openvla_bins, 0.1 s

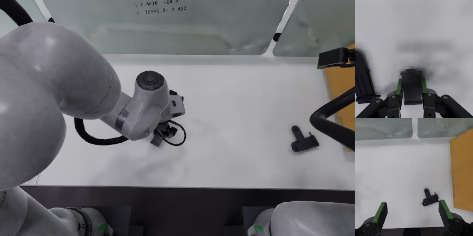R 373 -123 548, 0 -6 100, 100 2 0, 90. L -65 60 893, 0 45 89, 88 42 -21, 34. Camera 849, -1 -43 -90

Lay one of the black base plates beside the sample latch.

128 128 128 128 128 128 254 128 128 128 128 128 128 0
